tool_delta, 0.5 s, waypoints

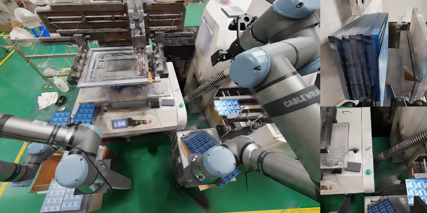R 291 369 486, -5 89 46, 100 0 10, 88. L -597 901 436, 44 18 88, 5 -98 17, 20. Camera 998, 2 83 56, 100 -2 0

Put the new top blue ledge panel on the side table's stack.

L497518495490499499485
